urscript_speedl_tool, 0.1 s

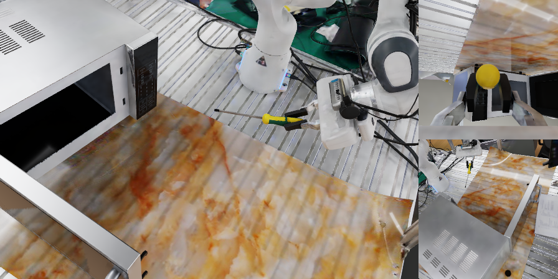R 284 646 573, -80 59 11, -12 2 -99, 26. Camera 784, 10 79 61, 99 -13 0

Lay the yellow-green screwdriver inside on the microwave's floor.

speedl(in_tool([-0.049, 0.052, 0.084, 0.06, -0.01, 0.00]), a=5)
rq_move(255)
